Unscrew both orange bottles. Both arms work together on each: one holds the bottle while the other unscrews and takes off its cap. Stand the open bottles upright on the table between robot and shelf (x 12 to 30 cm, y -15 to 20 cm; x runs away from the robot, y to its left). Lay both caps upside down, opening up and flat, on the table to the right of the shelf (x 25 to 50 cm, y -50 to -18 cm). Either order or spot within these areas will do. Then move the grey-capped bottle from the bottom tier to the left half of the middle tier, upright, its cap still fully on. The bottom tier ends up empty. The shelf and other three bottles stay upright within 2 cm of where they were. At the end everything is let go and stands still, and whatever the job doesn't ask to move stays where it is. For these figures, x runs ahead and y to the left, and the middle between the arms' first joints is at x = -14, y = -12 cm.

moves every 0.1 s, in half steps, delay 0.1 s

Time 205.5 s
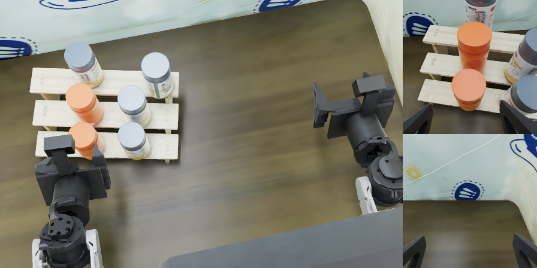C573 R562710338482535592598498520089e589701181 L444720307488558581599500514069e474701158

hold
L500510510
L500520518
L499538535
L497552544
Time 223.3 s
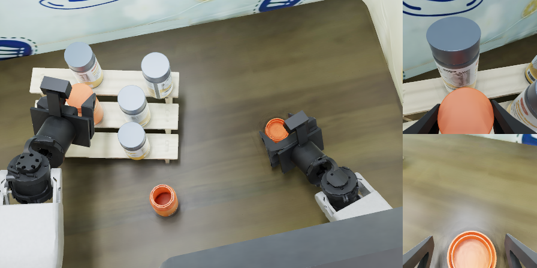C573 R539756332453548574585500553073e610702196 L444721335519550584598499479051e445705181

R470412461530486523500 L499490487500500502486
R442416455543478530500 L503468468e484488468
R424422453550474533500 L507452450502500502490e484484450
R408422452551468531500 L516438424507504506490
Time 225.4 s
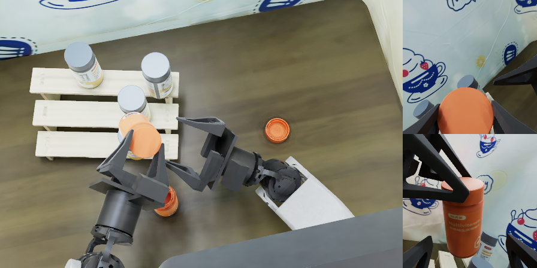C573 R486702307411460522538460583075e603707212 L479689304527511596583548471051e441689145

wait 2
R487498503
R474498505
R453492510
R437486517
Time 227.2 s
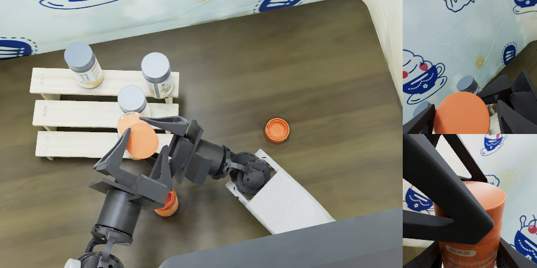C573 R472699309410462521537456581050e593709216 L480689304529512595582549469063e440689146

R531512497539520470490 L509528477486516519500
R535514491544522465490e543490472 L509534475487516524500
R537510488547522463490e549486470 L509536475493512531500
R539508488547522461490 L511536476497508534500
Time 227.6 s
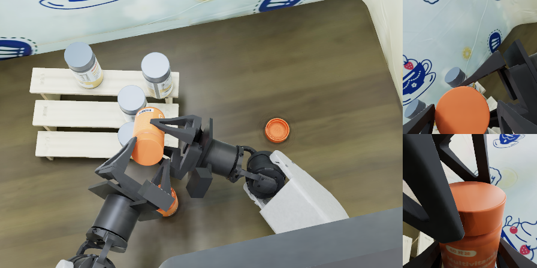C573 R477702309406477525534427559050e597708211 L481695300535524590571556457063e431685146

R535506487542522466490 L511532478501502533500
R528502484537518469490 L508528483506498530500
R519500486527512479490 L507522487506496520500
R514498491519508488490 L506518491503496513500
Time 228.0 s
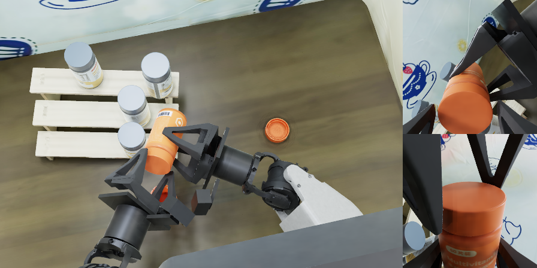C573 R483703307406492534519407531050e604706205 L484699297531529591556571458063e426683146

R507498495509504494490 L501512494501496506500
R505496497 L498508498
R502496498 L498504500500500500473
L498506500500500500472
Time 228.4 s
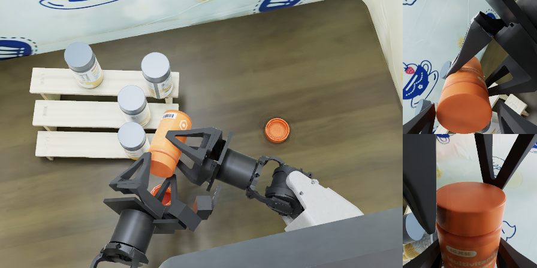C573 R485704307407494536515404525050e606705204 L484701296528529592553575460058e427682145

L500506500497498493484
R500496498 L500506500495494487486
R500496498 L502504498486486458486
R498496498 L503504497479480436486
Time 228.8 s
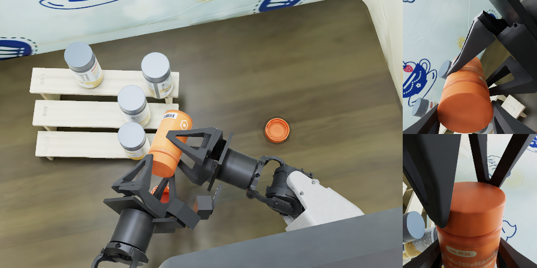C573 R485704307407495536515404525050e606705204 L484701296529529591563566459051e432684144

L503504497473474416490
L503502497471470408490
L501502494468466399490e656518468
L501502494466464390490e673514474
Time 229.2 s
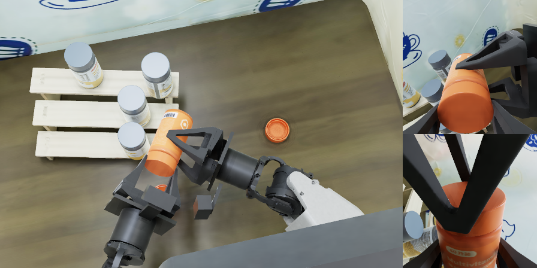C573 R485703307407494537516404524050e606705204 L484701296529529591590525464051e447687140

L501502494464462382490e694510482
L502500492460458371490e716504493
L501498488460456364490e731494502
L501496484457454356490e739484512
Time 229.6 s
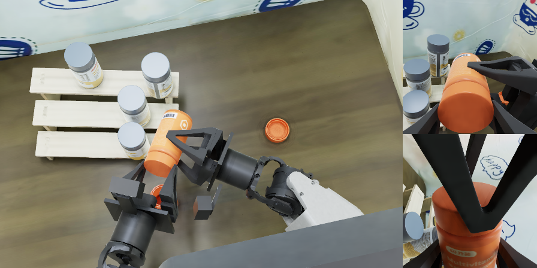C573 R485703307407494536516404525050e606705204 L484701296529529591594474479051e469689137

L499492475463458369490e703474507
L497490469466464382490e670468500
L495490466476472411490e607468488
L495492466485484444490e546472477
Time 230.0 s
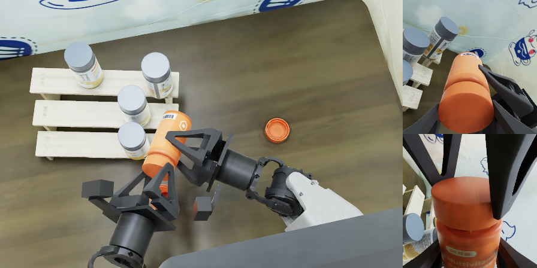C573 R485703306407494536516404525050e606705204 L484700294528529592570428501051e489687137

L499496477492494478490
L500502490
hold
hold
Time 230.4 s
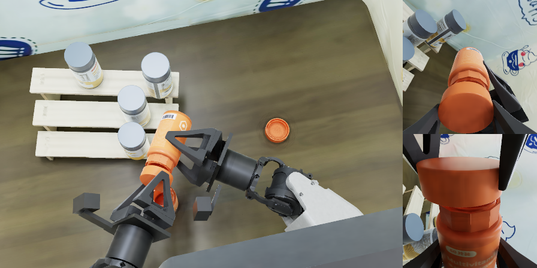C573 R485703306407494536516404525050e606705204 L483700290528529591557418509051e494684135

hold
R501502504 L499498496
R504502509 L497498493
R511516504489500504490 L497496487e461492479
R519530498478500508490 L495496485e453488473
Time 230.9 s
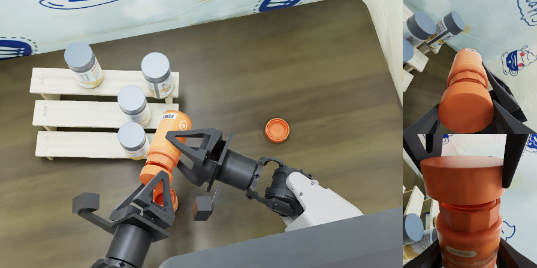C573 R485703307407493536518405527050e607704203 L483699290528528592556417508051e493684134

R532558476459500512490 L497500483
R539580451441500516490 L500502490
R540594437428500519490 L499500494
R539600435426500521490 Le479496491
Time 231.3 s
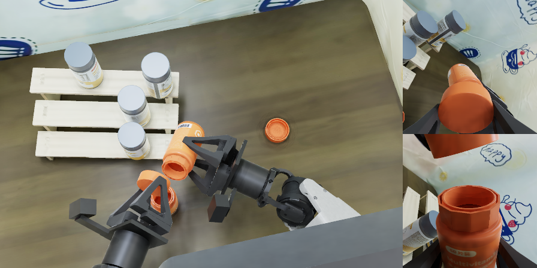C573 R492713303408494539527420554050e608703197 L482699288529529591557418508051e487683131

R536596446426502521490 Le477498493
R536596457426502521490
R532594466428500519490
R529594471431500518490
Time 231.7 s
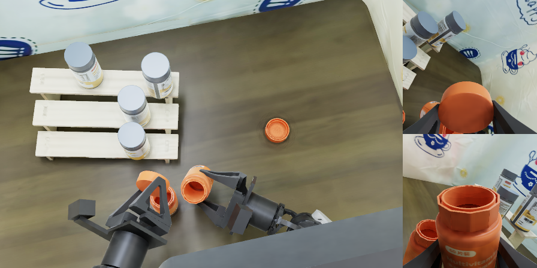C573 R498730293408499540538464585050e610699188 L482699288529529591557418508051e485683130

R522588482448500513490
R515582489463500510490
R506562493481498504490 L505500505510504502490e465502499
R500538502494500501490 L508500510518510504490e449506499
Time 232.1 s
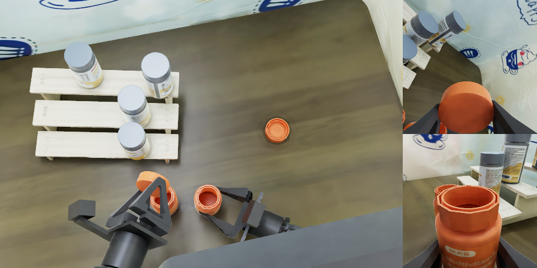C573 R503750289408506540540500592050e611699188 L482698288528526592556418506051e483683130

R497514505 L515506516527520510490
R495506503 L516510522534524515490
R496504501500498502526 L521508527543526517490
R496502499500498500526 L527508528545528518490
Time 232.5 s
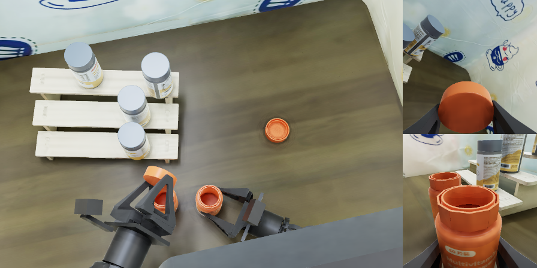C573 R503752290408506540540500592052e610699189 L486698290539510592560422483051e473685132

R507492495502500500520 L530512531543528519490
R518484492 L532506533543528519490
R540460486497500505500 L538504535545528520490
R564446479490500508500 L540504535547526520490
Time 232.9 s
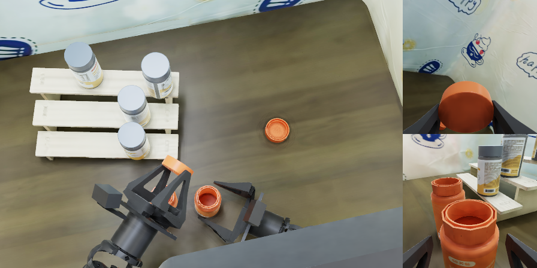C573 R503748289408504540540501592074e611698188 L493699295556488582562440449051e460692142

R571428493475502521500 L546506534546526522490
R562422505460504532500 L550504535544526522490
R551414521450506541500 L558504537544526522490
R544406532447508546500 L561502540547524520490
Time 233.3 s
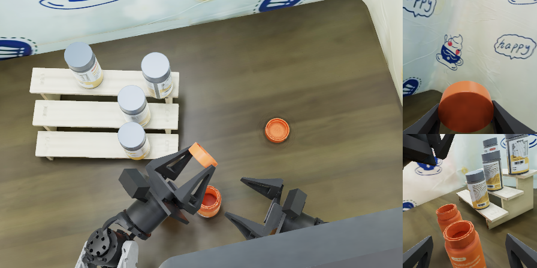C573 R517734290410496543540528587074e621693183 L504700300573473563556469423051e453699158

R543402536443508545500 L569502539546522522490
R546406534439508544500 L573502540544520522490
R544408532441506538500 L568498535537518516490
R542410532441506534500 L558496533532514515490
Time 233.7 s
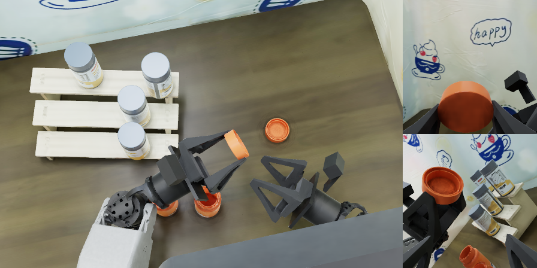C573 R526715299416488553529572563074e623690179 L518701305586469541544502410051e453705175

R528430522458504526500 L534498524520508510490
R518450512472502518500 L516500514511504504490
R505482503486500507500 L503500505
R502494498 L502504500
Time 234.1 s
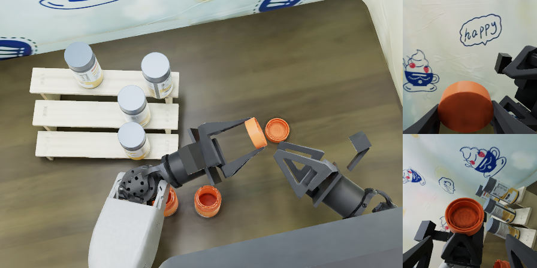C573 R532702303419490558517590540074e623688176 L525700309589469533539516409051e454708185

hold
hold
R492498509
R483496515
R465492527
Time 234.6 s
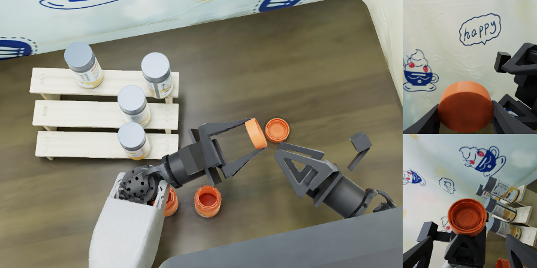C573 R532702304419490558517590539074e622688176 L525700309589469533539516409051e454708185

R453486539
R458488536
R469490530
R482496517
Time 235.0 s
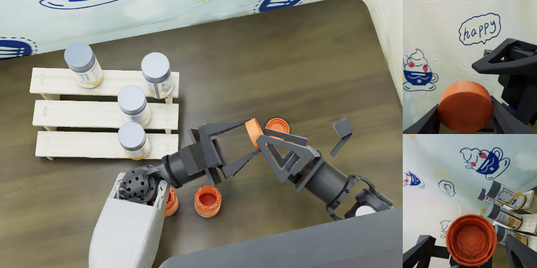C573 R524700309419489558517590540074e617693180 L525701309589469533539516409051e454708185

R490500510
R493502503500498500461
R496504501498500500461
R497502503500500500474 L500500500500500500520
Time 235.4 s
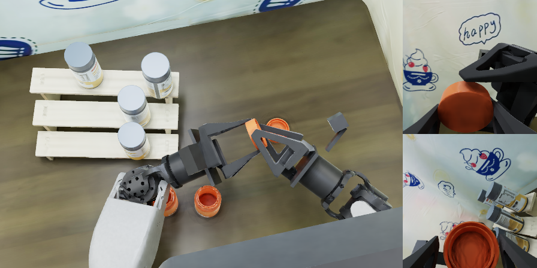C573 R523700311419490558517590539055e616695182 L525701309589469533539516409051e454708185

R498498502500500500487 L500500502498500500520
R498498502500500500487 L496502499498500500516
R496498501500498502487 L494502499
R505508507498502498490 L475508495498498502500
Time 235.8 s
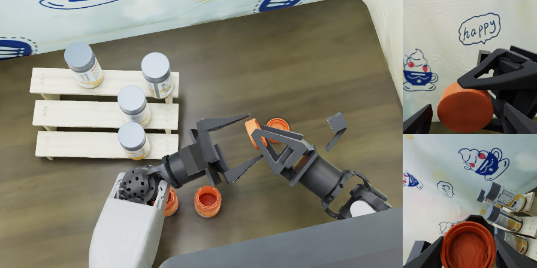C573 R522700311419490558517590539050e615695182 L525701309589469533539516409069e454708184

R514514511497506493490 L457514489497496503500
R538538524490516479490 L429526487488486516500
R560556535486524470490 L414532490480478524500
R577572543484530460490 L401532493471466533500
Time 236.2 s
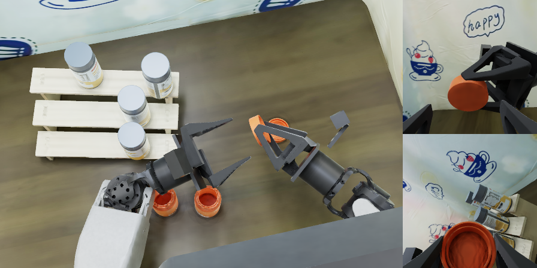C573 R527705315423500564528590533050e615695182 L516704308589477540543514411069e450706179

R579578543485532456490 L398534497461460537500
R580580548488532450490 L393532491458458536500
R579582552491532447490 L388530490458458534500
R576586555494530441490 L381530491459458528500
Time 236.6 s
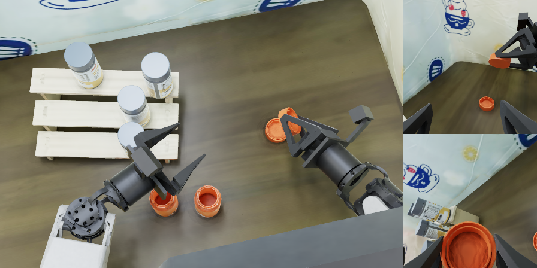C573 R543722324445531577563576515050e613695182 L494711309575512565565505424069e441700166

R575582561497530440490 L379528490460458524500
R569582562499528438490e470530547 L390526491465462519500
R565584561499526436490 L402520489468466516500
R559582558501522437490 L434514492478478509500
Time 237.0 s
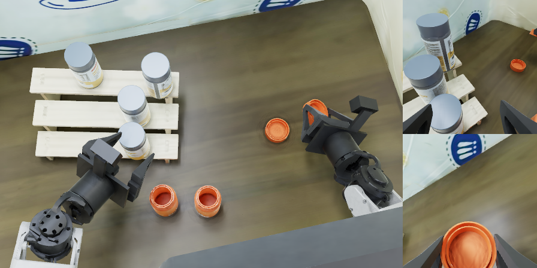C573 R559740335481550584591541496050e610699189 L470717308550542576584500445069e437695158

R555576557503520439490 L462504496489488506500
R544554544502516453490 L484500499495494503500e508504500
R528536533500510469490 L494498499e511504498
R510514519501504486490
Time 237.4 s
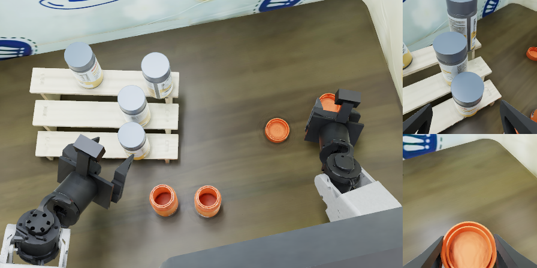C573 R570753344512551585599504484050e605704199 L462719308541550576588500453069e437695157

R505506507
hold
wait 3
R502510500 L505510507
R500518500 L509520514
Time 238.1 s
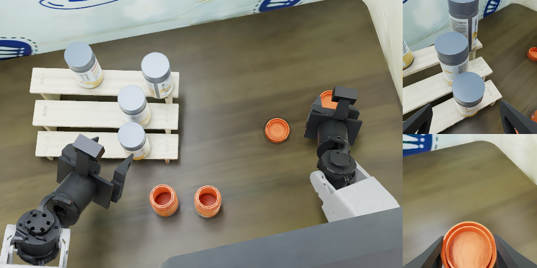C573 R570755345515550585599500483050e604705201 L462718308541550576588500453069e439695158

R500532500 L516536528
R498536502 L522548541
R496530501 L521546547
R498518502 L517540547
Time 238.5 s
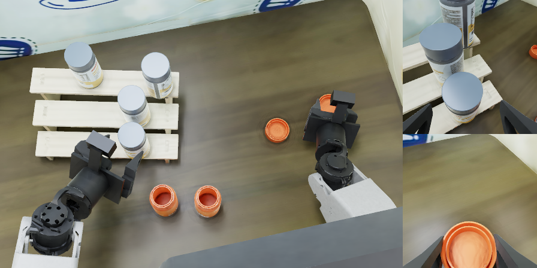C573 R571761345515551585598500482050e604705202 L466727312541551575588499453069e440698162

R498506502502500500523 L511524535
R497502503502500500523 L507516526
R496498501500500500518 L501506515
R496494499 L498500508
